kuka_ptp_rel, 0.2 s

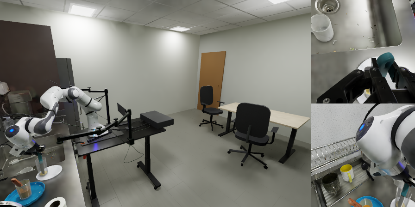R joints 33 44 18 -78 -25 85 -29, 459 364 340, -18 -56 -81, -98 15 11, 21. Camera 267 1637 984, -54 -80 -26, -83 56 0

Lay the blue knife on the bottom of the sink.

PTP_REL {A1 0.01, A2 -0.18, A3 0.00, A4 0.07, A5 0.05, A6 -0.24, A7 -0.09}
GRIP(0.0)
